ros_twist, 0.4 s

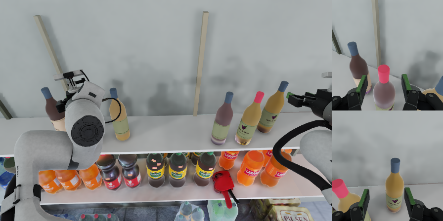R 529 -496 307, 95 0 -32, 0 -100 -1, 60. L 541 347 321, 84 47 -29, 49 -87 1, 60. Camera -22 17 710, 77 -1 -64, -2 -100 -1

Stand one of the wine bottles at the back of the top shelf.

right_twist: {linear: {x: 0.100, y: -0.034, z: 0.007}, angular: {x: 0.00, y: -0.03, z: 0.00}}
right_gripper: {position: 0.060}
left_twist: {linear: {x: 0.011, y: -0.001, z: 0.003}, angular: {x: 0.00, y: 0.00, z: 0.07}}
left_gripper: {position: 0.060}
